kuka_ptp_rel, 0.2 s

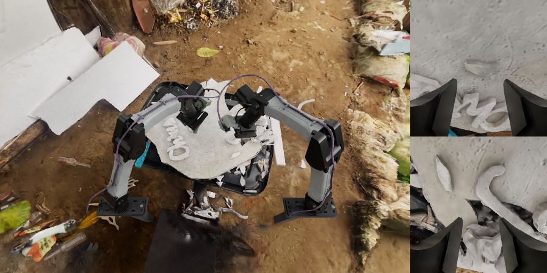R joints 39 114 100 -67 -22 -67, 291 -119 120, -14 38 -91, 95 31 -1, 49. L joints -38 129 112 -60 3 2, 358 112 73, 15 -18 -97, -65 -76 4, 62. Camera -150 19 961, 46 3 -89, 1 -100 -2

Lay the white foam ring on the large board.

R: PTP_REL {A1 -2.16, A2 1.58, A3 2.57, A4 0.98, A5 -0.87, A6 3.02}
R: GRIP(56.3)
L: PTP_REL {A1 1.32, A2 -5.77, A3 -5.88, A4 2.54, A5 -0.95, A6 -1.08}
L: GRIP(63.0)
